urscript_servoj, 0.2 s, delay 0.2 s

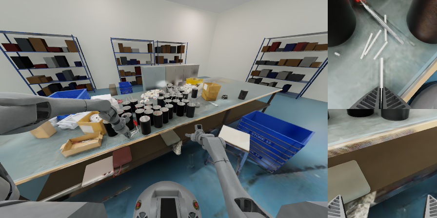R joints -68 0 1 -102 -1 -53 -1, 512 -243 -2, 77 -3 -64, -3 -100 1, 118. L joints -16 58 110 -80 -97 49 5, 456 330 25, 29 -10 -95, -32 -95 0, 2. Base. Camera -114 23 640, 87 0 -50, 0 -100 0
servoj([-1.1944, 0.0074, 0.0126, -1.7842, -0.0090, -0.9315, -0.0199]) # right
rq_move(3) # right
servoj([-0.2832, 1.0065, 1.9121, -1.4006, -1.6999, 0.8588, 0.0930]) # left
rq_move(251) # left
set_base([0.000, 0.000, 0.0000])

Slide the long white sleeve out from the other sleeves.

servoj([-0.1846, 1.0917, 1.7955, -1.5531, -2.0455, 0.8011, 0.5381]) # left
rq_move(255) # left
set_base([0.000, 0.000, 0.0001])
